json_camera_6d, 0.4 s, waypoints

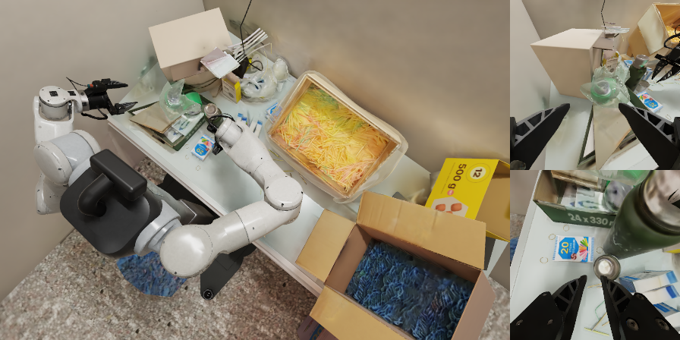R -145 -121 1182, -30 -1 95, 54 -82 16, 26. L -495 -295 1081, 70 -29 65, 51 84 -18, 82. Camera 1231, 0 -20 -98
{"right": {"position": [-0.145, -0.121, 1.182], "rotation": [-0.784, -0.567, -0.253, 0.544, -0.823, 0.161], "gripper": 0.026}, "left": {"position": [-0.495, -0.295, 1.081], "rotation": [0.497, -0.456, -0.738, 0.512, 0.841, -0.175], "gripper": 0.082}}

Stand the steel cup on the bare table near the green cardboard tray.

{"right": {"position": [-0.161, -0.126, 1.227], "rotation": [-0.775, -0.532, -0.342, 0.507, -0.846, 0.166], "gripper": 0.025}, "left": {"position": [-0.495, -0.295, 1.081], "rotation": [0.497, -0.456, -0.738, 0.512, 0.841, -0.175], "gripper": 0.082}}
